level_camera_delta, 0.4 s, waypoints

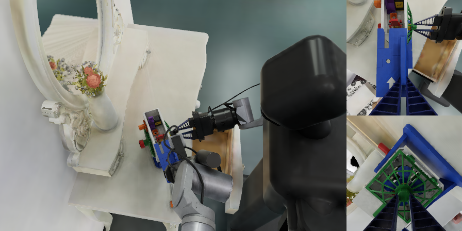R 9 1025 499, -97 20 -16, 25 72 -65, 22. L 22 883 312, -17 86 48, 94 -1 34, 10. Camera 1124, 0 87 49, 100 0 0

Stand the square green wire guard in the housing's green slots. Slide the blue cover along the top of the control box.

R500500500500500500478 L501514502500500500490
